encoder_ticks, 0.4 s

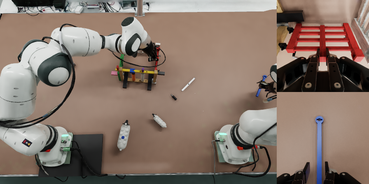R joints -19 9 -12 -152 122 178 -119, 295 -790 53, 30 -18 -94, -53 -85 0, 34. L joints -32 45 -20 -89 -16 149 -114, 488 -94 121, -6 -49 -87, 99 -14 1, 15. Camera -85 30 1055, 34 0 -94, -1 -100 0
1835,2152,1914,321,3433,4073,696,34,1685,2558,1818,1041,1868,3740,756,15

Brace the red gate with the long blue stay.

1838,2161,1909,326,3435,4071,693,34,1685,2558,1818,1041,1868,3740,756,0
